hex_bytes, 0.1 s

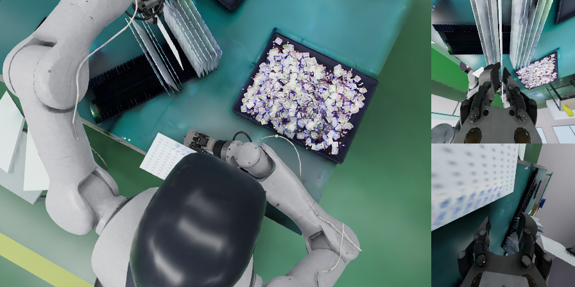R -74 1141 201, -75 58 31, -54 -81 23, 60. L -163 897 510, 3 100 2, 88 -4 48, 2. Camera 1195, 0 99 17, 100 0 0

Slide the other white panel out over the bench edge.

8008008008008008008067FB7FA8188027F7801FFF
